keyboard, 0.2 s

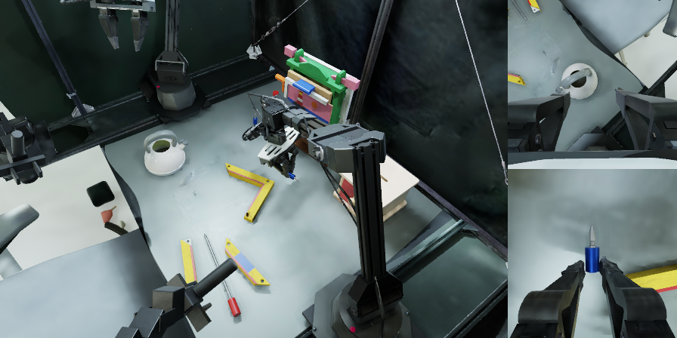R 93 737 618, 21 96 -17, -63 -1 -78, 13. L -322 432 782, -9 88 -47, -98 1 20, 48. Camera 794, -1 76 65, 100 1 0

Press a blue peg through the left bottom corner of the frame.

R> a24 r3 s11 i2 x13 L> x1
